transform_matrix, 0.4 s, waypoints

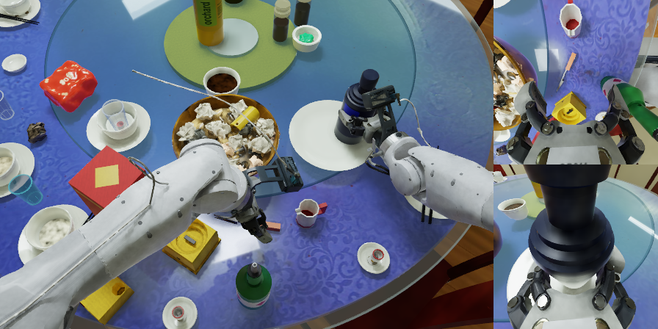R 715 -309 132, 96 20 -21, 21 -98 0, 87. L 465 -11 145, 7 -39 -92, -99 -14 -2, 119. Camera 137 77 900, 51 -9 -85, -18 -98 0
right matrix: 0.201 0.207 0.958 0.715 0.046 -0.978 0.202 -0.309 0.979 0.004 -0.206 0.132; gripper: 0.087
left matrix: 0.116 -0.990 0.075 0.465 -0.910 -0.136 -0.392 -0.011 0.399 -0.023 -0.917 0.145; gripper: 0.119

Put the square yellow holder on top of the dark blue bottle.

right matrix: 0.202 0.207 0.957 0.715 0.045 -0.978 0.202 -0.309 0.978 0.002 -0.207 0.132; gripper: 0.047
left matrix: 0.113 -0.990 0.083 0.454 -0.902 -0.137 -0.410 0.039 0.417 -0.029 -0.908 0.160; gripper: 0.120
